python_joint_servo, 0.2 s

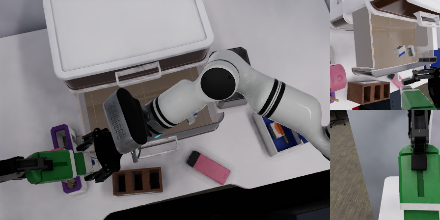R joints 58 107 -117 -68 93 60 -55, 285 154 275, -15 78 -61, 99 13 -7, 58. L joints -21 -59 95 77 -120 -92 -4, 280 232 336, -1 -71 -71, -1 -71 71, 33. Camera 159 27 978, 27 -6 -96, -21 -98 0
right.servo_j([1.007, 1.875, -2.038, -1.180, 1.631, 1.051, -0.956])
right.gripper.move(0.058)
left.servo_j([-0.367, -1.038, 1.653, 1.352, -2.090, -1.603, -0.076])
left.gripper.move(0.033)

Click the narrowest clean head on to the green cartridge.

right.servo_j([1.008, 1.858, -2.038, -1.195, 1.630, 1.064, -0.944])
left.gripper.move(0.000)
